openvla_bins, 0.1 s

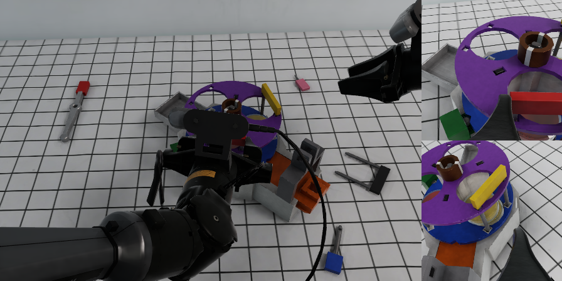R 214 -93 578, -76 7 65, 53 -52 67, 43. L 20 2 561, 17 -43 89, 98 14 -13, 62. Camera 581, -2 -63 -77

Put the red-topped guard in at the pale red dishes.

128 128 128 128 128 128 108 128 129 129 128 128 128 143
